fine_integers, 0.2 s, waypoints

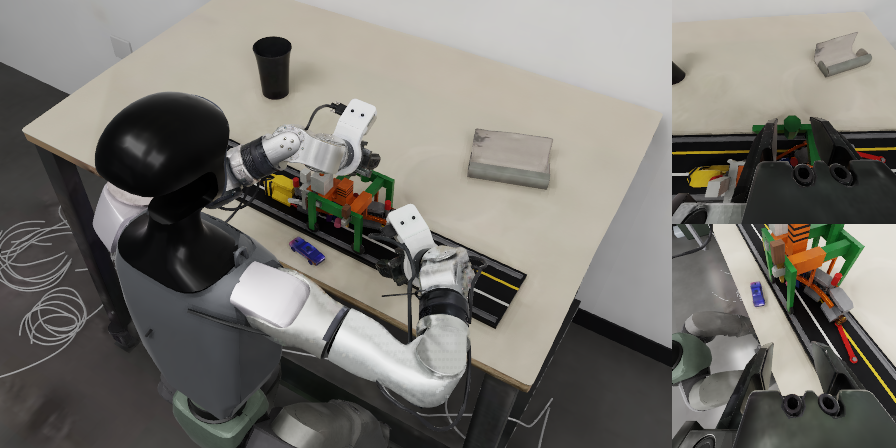R 267 -145 86, 31 69 -65, 91 -41 0, 41. L 409 -4 137, 77 1 -63, 1 -100 0, 36. Camera -354 -464 923, 56 39 -73, 57 -82 0
26737,-14454,8564,-21040,-13673,-9629,4087,40896,-413,13696,-28346,-105,-13433,3616

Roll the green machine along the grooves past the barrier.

26732,-14444,8568,-21032,-13675,-9634,4132,41215,-211,12687,-28405,-187,-13323,3638
